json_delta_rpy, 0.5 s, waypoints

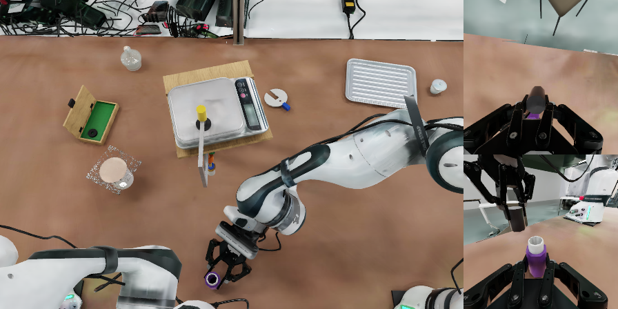R 67 60 46, -75 54 -39, 59 81 -1, 40. L -40 65 126, -2 -1 -100, -15 99 -1, 41. Camera 3 0 1023, 42 2 -91, 3 -100 -1

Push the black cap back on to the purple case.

{"right": {"rotation": {"roll": 0.0, "pitch": -0.1, "yaw": 0.1}, "grip": 0.00}, "left": {"position": {"x": 67.4, "y": 1.0, "z": 50.0}, "rotation": {"roll": 0.4, "pitch": -1.0, "yaw": 1.5}, "grip": 0.00}}
